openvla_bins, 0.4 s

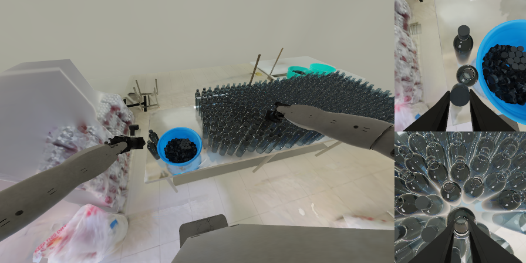R 538 -93 825, 25 9 96, 92 30 -27, 21. L -351 70 696, -2 5 100, 100 -2 2, 27. Base. Head -11 50. Camera 853, -1 -63 -77

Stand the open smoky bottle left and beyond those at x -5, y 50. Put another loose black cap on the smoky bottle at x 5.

127 102 95 126 129 128 30 128 128 128 128 128 128 42 128 128 128 128 128
